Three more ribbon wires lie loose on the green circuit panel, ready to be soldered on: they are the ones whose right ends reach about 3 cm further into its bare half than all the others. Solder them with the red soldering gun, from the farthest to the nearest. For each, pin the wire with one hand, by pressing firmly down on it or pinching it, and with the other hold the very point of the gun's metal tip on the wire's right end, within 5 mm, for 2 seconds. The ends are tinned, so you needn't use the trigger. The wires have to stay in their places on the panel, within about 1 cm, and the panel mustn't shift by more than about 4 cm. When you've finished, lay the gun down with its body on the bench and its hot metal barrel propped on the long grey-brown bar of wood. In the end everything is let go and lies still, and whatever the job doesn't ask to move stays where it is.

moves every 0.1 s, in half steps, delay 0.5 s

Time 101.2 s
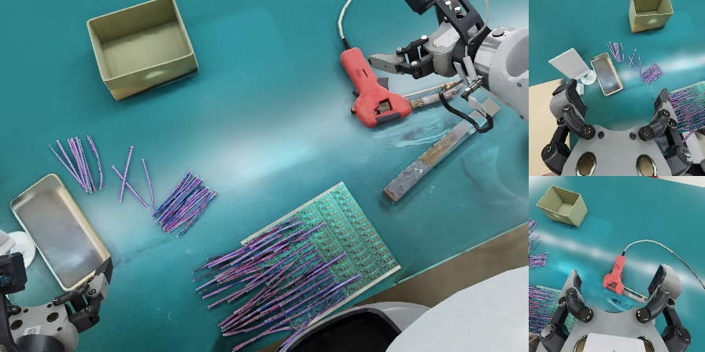C574 R544667351444558559572500569121e627567317 L434667269485559579598496522121e497652165

R518502509501506497500
R508500506
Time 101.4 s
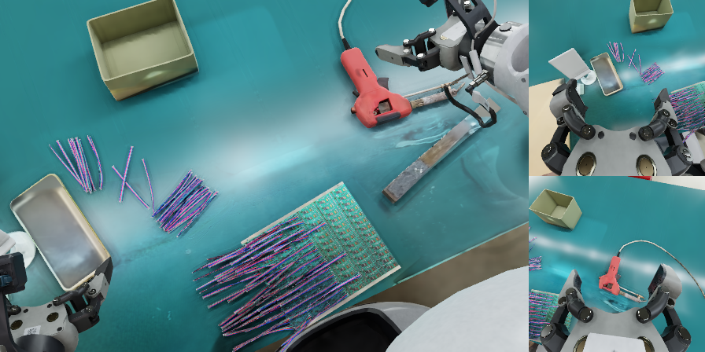C574 R548666355447557563576499565121e628567316 L434667269485559579598496522121e497652165

R507500502
R504500501
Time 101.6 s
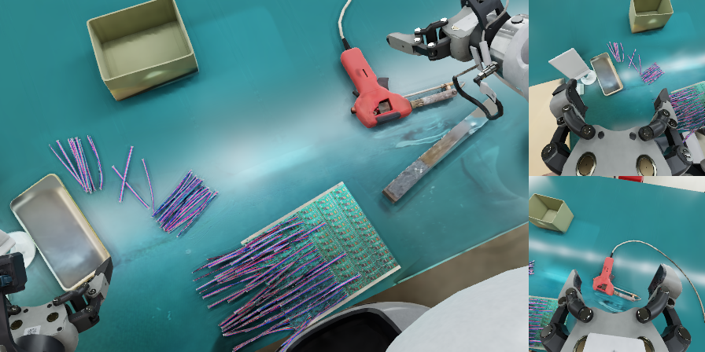C574 R551665358450557566579498561121e630566316 L434667269485559579598496522121e497652165

hold
hold
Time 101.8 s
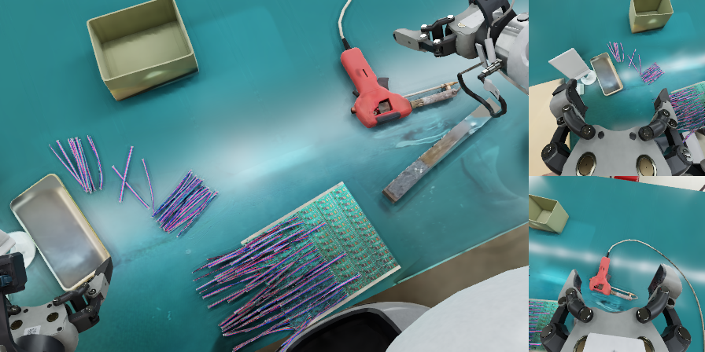C574 R554665359453556568581497559121e630566315 L434667269485559579598496522121e497652165

hold
R494510500490502495500
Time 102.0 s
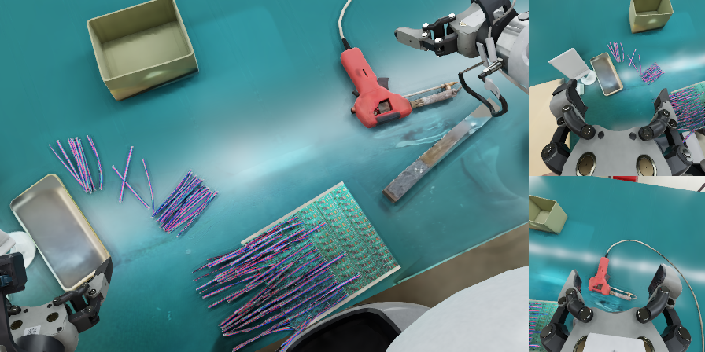C574 R555665360453556568581496558121e630565315 L434667269485559579598496522121e497652165

R485520501480504490500
R472520505477506489500
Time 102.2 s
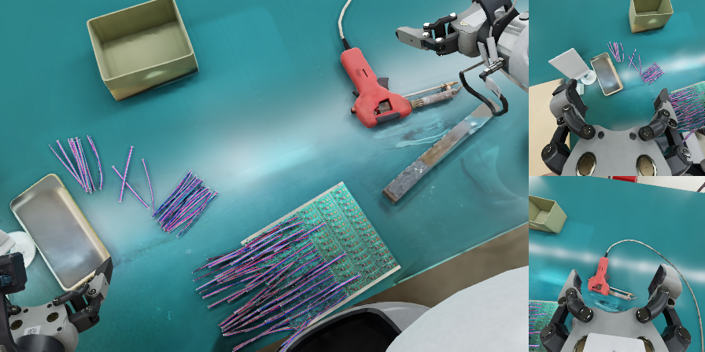C574 R555665360454556568581496558121e630565315 L434667269485559579598496522121e497652165

R470524506474506486500
R470530504471506484500
R468528507471506484500
R468530505470506485500
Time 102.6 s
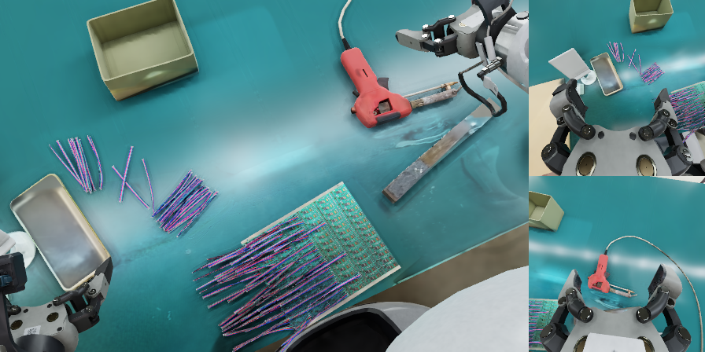C574 R555668359457562566582497557121e629565315 L434667269485559579598496522121e497652165

R468530505471506484500
R468530505471506484500
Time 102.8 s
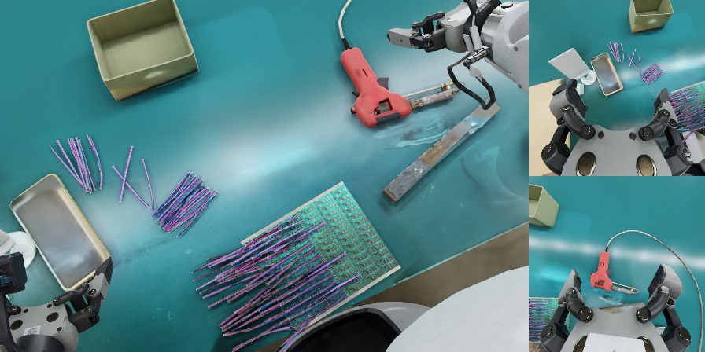C574 R553670360461570561584499555121e625563316 L434667269485559579598496522121e497652165

R468530505471506484500
R479518505484504491500
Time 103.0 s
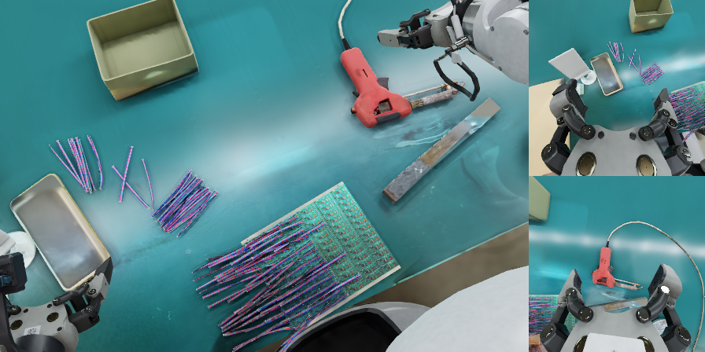C574 R550673360468578553585500552121e620562317 L434667269485559579598496522121e497652165

R482518502487502492500
R484522497480504492500
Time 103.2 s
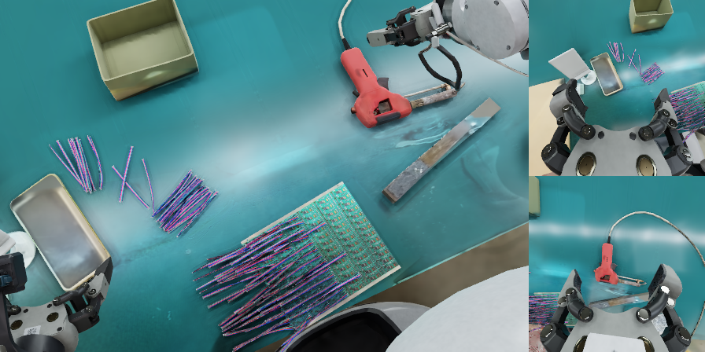C574 R548675360472584547586501551121e615562318 L434667269485559579598496522121e497652165

R480518503483504493500
R486514503489502493500
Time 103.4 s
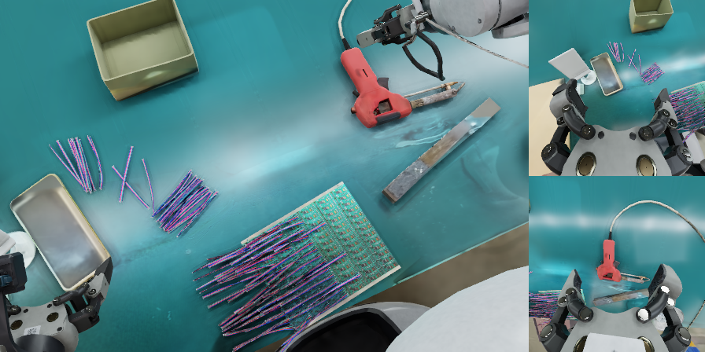C574 R545679360480591536588501548121e608563319 L434667269485559579598496522121e497652165

R487514500490502495500
R487514498490502495500
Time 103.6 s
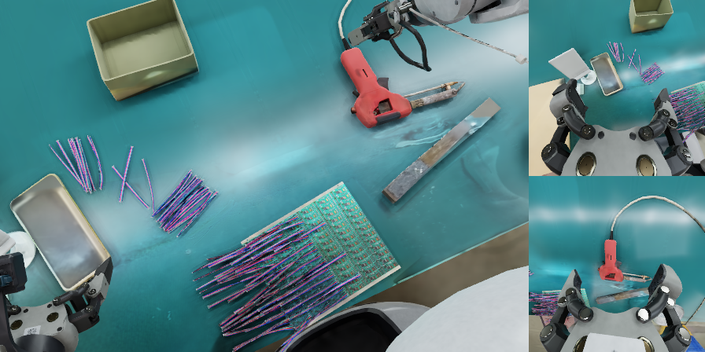C574 R543680361483593532589500547121e604564320 L434667269485559579598496522121e497652165

R487514500489502493500
R487514500487502494500
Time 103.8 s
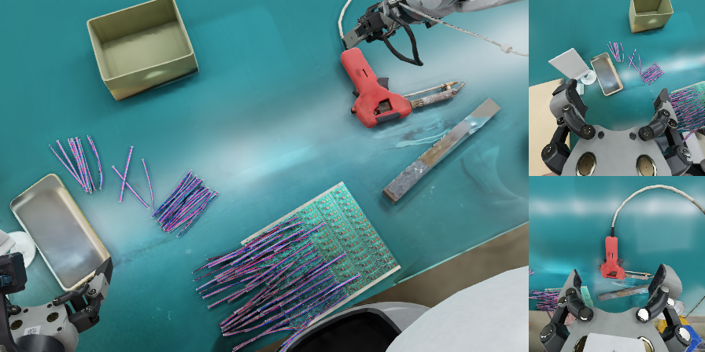C574 R542682361486596526589501545121e601566320 L434667269485559579598496522121e497652165

R489510499490502497500
R494506500
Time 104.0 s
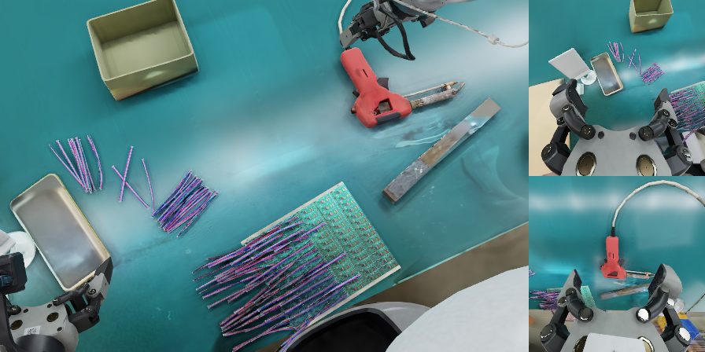C574 R541683361489597522590500544121e597567320 L434667269485559579598496522121e497652165

R497504497
R497502497
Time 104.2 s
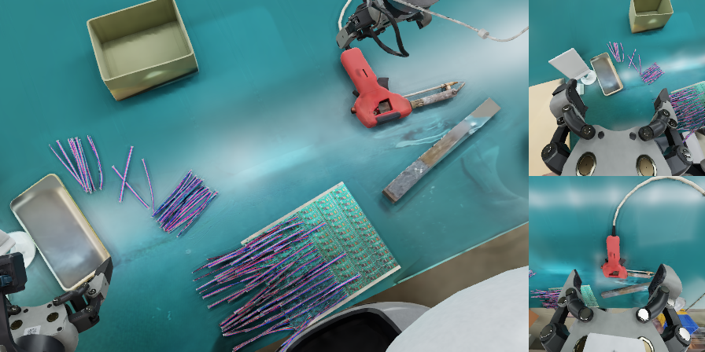C574 R540685361491598518590500543121e595569321 L434667269485559579598496522121e497652165

R499502496
R499502496
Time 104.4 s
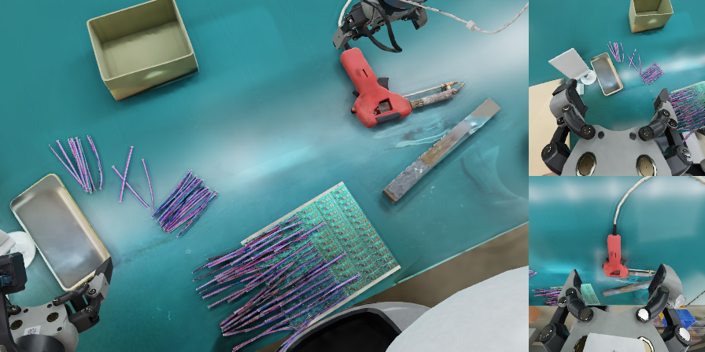C574 R539686361494599513591500542121e592571321 L434667269485559579598496522121e497652165

hold
hold
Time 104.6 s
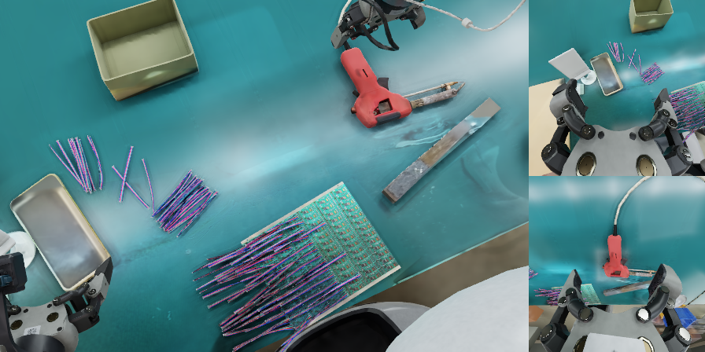C574 R539686362494599513591500541121e591572321 L434667269485559579598496522121e497652165

R499526498497498499460 L523506505494500494460
R499550496495498498460 L547514509487498486460
R501556496497498497460 L565514518483500482460
R501550497497498497472 L570516520481500481460
R502540499497500499484 L561512519484500484460
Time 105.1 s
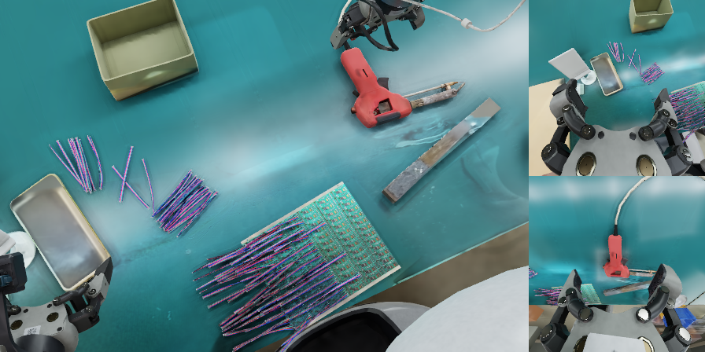C574 R539686361494599512591500542121e591572321 L434667269485559579598496522121e497652165

R502536499497500499494 L563512519486500484460e466498499
R502534499 L568516519483498482460e453496497
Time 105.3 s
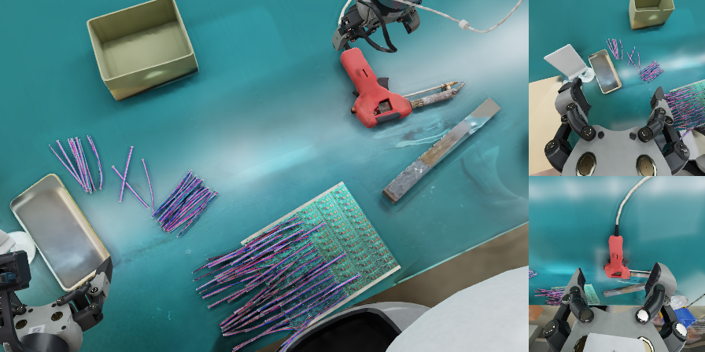C574 R538689361494599511591501542100e590574321 L437669269486563577597494523100e497652166

R500530500499498498500 L564518514482502485466
R503526501 L565516516482502485481
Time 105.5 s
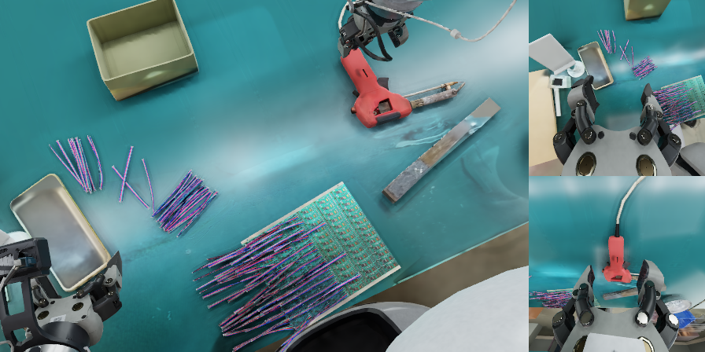C574 R538693360495599510591501543079e589577322 L442670270489567573596490524078e497652167

R501524502 L567518517481500481500e453502522
R503522501 L563516519483500482500e444498515
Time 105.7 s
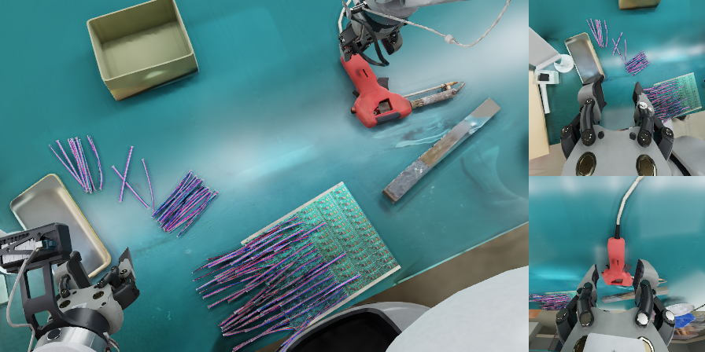C574 R538698360495600508590501543064e587581322 L450672272494573568595484527041e495653169

R501520502 L558520514482502485500
R501518502 L565522516482500483500
